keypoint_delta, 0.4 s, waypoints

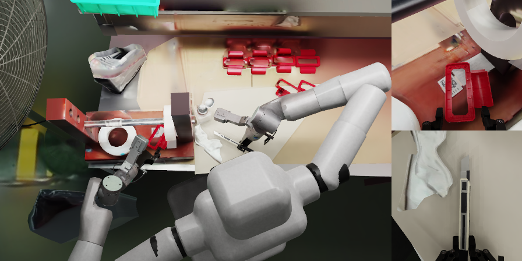R 170 1350 250, -19 97 -12, 44 20 87, 13. L -163 1302 233, 39 64 66, 86 -1 -51, 55. Camera 1379, 0 98 22, 100 0 0

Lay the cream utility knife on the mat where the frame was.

R504490518500501507495498496 L493485491503499500495499504
